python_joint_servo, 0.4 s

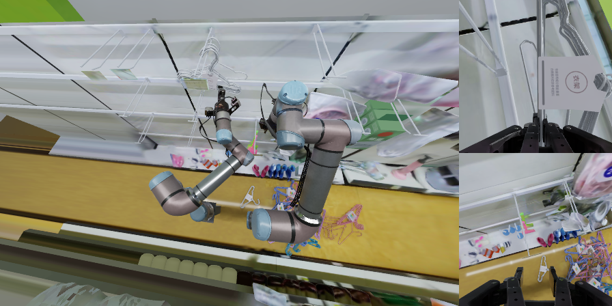R joints 92 -86 43 -57 -91 -161, 454 -133 1304, 17 0 -99, -28 -96 -5, 41. L joints 49 -84 87 -190 -38 -250, 666 151 1379, 98 19 7, -2 -24 97, 6. Camera 81 2 1898, 37 10 -92, 11 -99 -6
right.servo_j([1.604, -1.507, 0.759, -0.998, -1.585, -2.818])
right.gripper.move(0.041)
left.servo_j([0.858, -1.470, 1.522, -3.313, -0.662, -4.369])
left.gripper.move(0.006)

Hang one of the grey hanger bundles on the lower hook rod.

left.servo_j([0.833, -1.463, 1.501, -3.269, -0.629, -4.490])
left.gripper.move(0.000)
